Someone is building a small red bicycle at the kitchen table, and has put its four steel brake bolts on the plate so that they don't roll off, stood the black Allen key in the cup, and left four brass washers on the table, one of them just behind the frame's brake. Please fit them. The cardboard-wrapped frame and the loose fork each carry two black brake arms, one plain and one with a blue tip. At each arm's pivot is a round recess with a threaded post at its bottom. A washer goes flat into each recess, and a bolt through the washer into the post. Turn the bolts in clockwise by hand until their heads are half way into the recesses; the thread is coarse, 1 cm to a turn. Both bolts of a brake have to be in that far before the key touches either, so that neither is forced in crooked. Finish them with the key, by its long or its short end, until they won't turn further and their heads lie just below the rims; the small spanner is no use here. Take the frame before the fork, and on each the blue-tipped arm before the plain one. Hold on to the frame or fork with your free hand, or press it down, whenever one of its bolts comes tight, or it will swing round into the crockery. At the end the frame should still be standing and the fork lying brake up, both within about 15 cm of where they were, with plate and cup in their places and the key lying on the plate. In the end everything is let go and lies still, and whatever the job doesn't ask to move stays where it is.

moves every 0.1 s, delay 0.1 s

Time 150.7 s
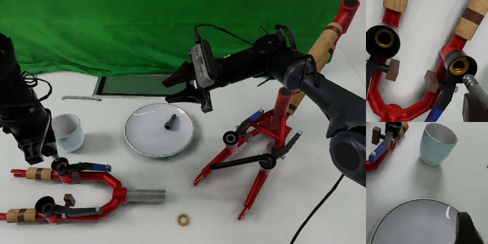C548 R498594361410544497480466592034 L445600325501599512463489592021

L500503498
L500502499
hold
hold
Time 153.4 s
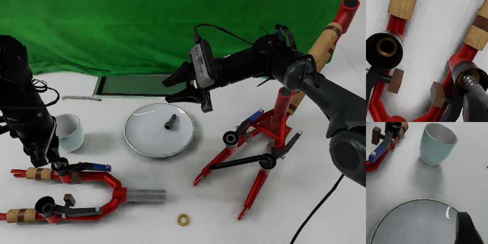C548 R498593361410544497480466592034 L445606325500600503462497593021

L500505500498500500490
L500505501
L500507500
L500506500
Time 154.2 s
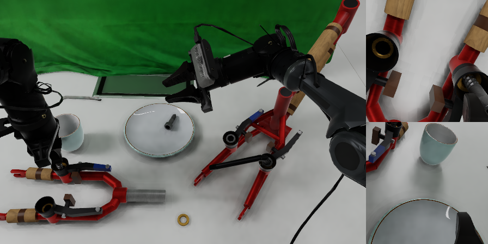C548 R498593361410544497480466592034 L445608326500600501462499593021

L500509498
L500508498
L500510498
L500513498498500500490
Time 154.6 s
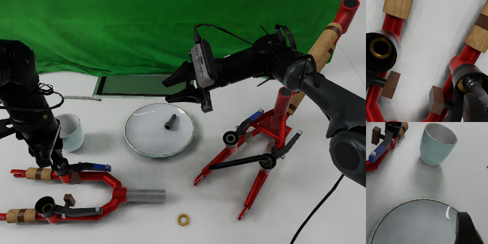C548 R498593361410544497480466592034 L445609326500600501462499593021

L500513497
L501514496497500500490
L500515496497500501490
L500511496
L500508497
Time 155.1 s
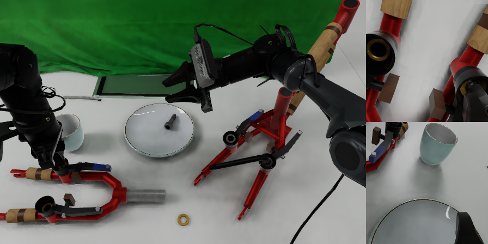C548 R498593361410544497480466592034 L445611327500600500462500593021

L499508496
L499508496
L499508496
L499508496
L499508496
L499507496
L499503497
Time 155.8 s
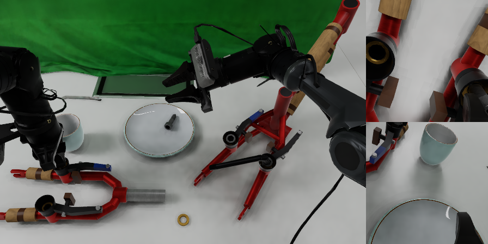C548 R498593361410544497480466592034 L445613327500600500462500593021

L499502497
L499501497
L499501497
L499501497499500500514
L499501497499500500507
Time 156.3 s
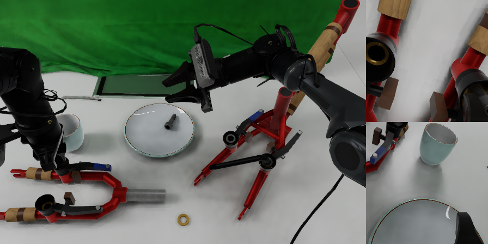C548 R498593361410544497480466592034 L445613326500600499462500593022

hold
L502498500
L502498501
L501498501
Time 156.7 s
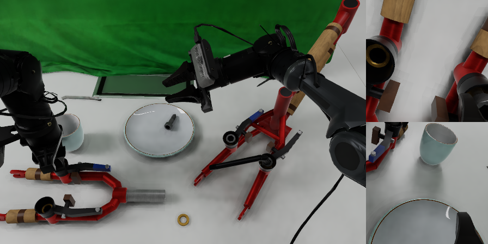C548 R498593361410544497480466592034 L445614326499600499462501593028

L501498501
L502496501
L502494501502500499500
L502494501
L502494501
L502494501501500499487
L502494501501500499487
L502494501501500499493
L502495502502500499494
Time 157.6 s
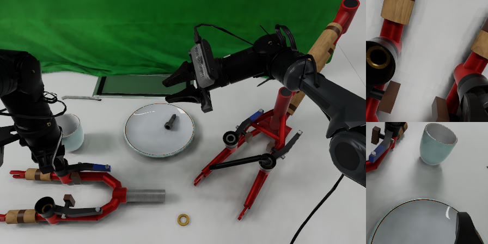C548 R498593361410544497480466592034 L444614326499600498462501593021

L501495502502500499494
L501495502502500499504
L501499501500523500500
L501502501499546500500
L501505500498563499500
L501508500497569499500
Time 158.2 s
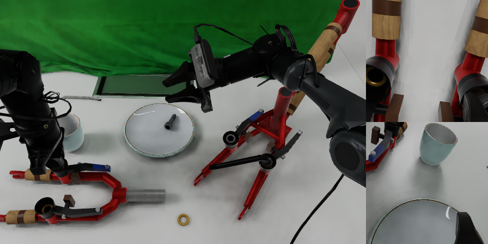C548 R498593361410544497480466592034 L444614325499600498490502600020

L501508500497571499500
L501508500497572499500
L500508499497572499500
L500508499497575499500
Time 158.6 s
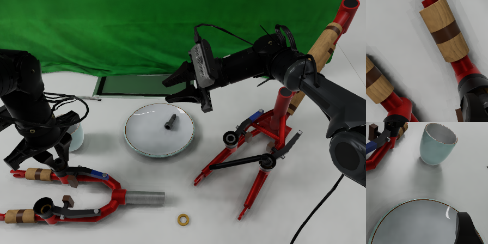C548 R498593361410544497480466592034 L445614326500600497561502579021

L500508500497576499500
L499508500497576498500
L499508501498575498500
L500509501498575498500
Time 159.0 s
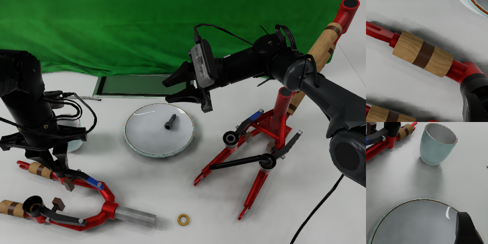C548 R498593361410544497480466592034 L445614325499600495600501508020

L500509501498574497500
L499509501498573497500
L499509501498573497500
L499509501499573497500
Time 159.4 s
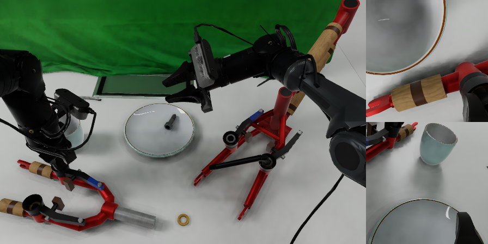C548 R498593361410544497480466592034 L445614325499600495574497433020

L499509501499573497500
L499509500499574497500
L498510500499575498507
L498510500499574498500
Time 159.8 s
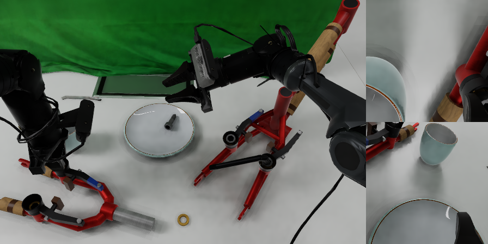C548 R498593361410544497480466592034 L446614325500600495503495400020

L497503501501550500500
L497497502503527501500
L497497503503510501514
L497498503502505501513
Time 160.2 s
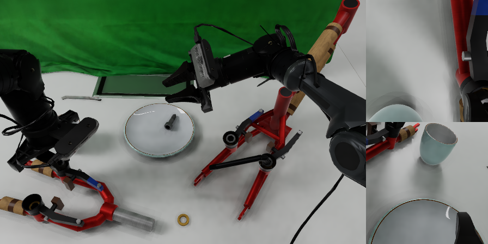C548 R498593361410544497480466592034 L446614325500600496454496411023

L498498504502502501507
L499499503
L499499503
L498499503
L498499503
L498499503
L499500503
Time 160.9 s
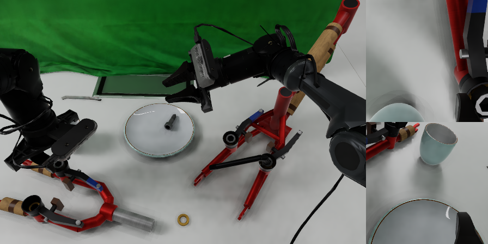C548 R498593361410544497480466592034 L445613325499600497451497413032

L500500503
L500499503
L500500503
L500500503
L500500502
hold
L500501500500475500500
L500502498499450500500
L500502498498432500500
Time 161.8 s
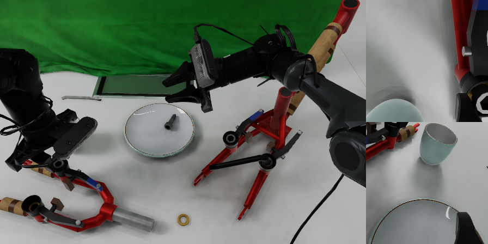C548 R498593361410544497480466592034 L445613326499600497463497407032

L500501498498425501500
L501501498498423501500
L501501499499423501500
L500505499498423502495
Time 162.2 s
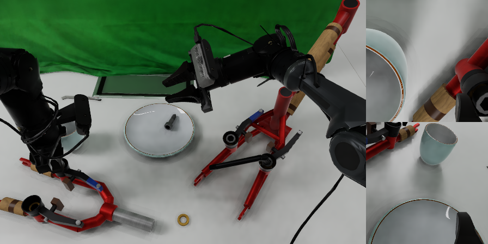C548 R498593361410544497480466592034 L445613325499600496543497410032

L500508498498423502495
L500507498498448501500
L500505499498473501500
L501505498498492500487
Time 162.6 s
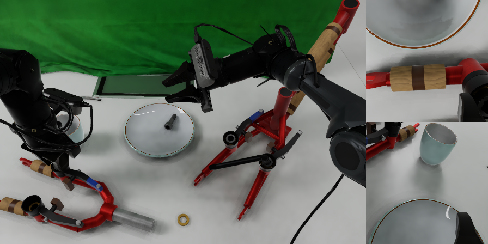C548 R498593361410544497480466592034 L444614325499600495593499463028

L501505498498497500487
L500505498498499500493
L500505498498499500495
L500505498498499500495
